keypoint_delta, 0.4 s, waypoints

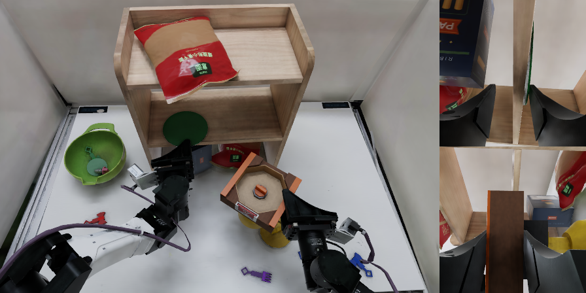R 171 600 266, -3 1 100, 1 100 -1, 40. L -83 629 419, -16 8 98, -2 -100 8, 41. Camera 831, 1 83 56, 100 -2 0

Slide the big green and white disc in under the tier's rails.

R501500500500540500499460501 L500489487499481495499472506
